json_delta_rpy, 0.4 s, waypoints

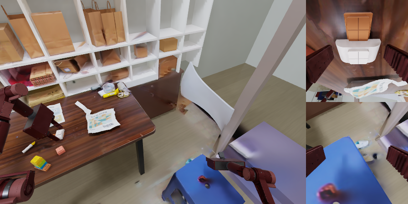R 610 -390 -154, 61 2 -79, -1 -100 -4, 92. L 670 512 32, 9 -31 -95, 97 26 0, 76. Base. Camera 182 1 692, 75 -1 -66, -1 -100 1

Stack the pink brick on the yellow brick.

{"right": {"position": {"x": 0.0, "y": -0.1, "z": 0.0}, "rotation": {"roll": 0.0, "pitch": 0.0, "yaw": -0.1}}, "left": {"position": {"x": -0.4, "y": 0.0, "z": 18.3}, "rotation": {"roll": 0.6, "pitch": -0.3, "yaw": -1.2}, "grip": 0.81}, "base": {"forward": -0.1, "left": 0.0, "turn_left": 0.0}}
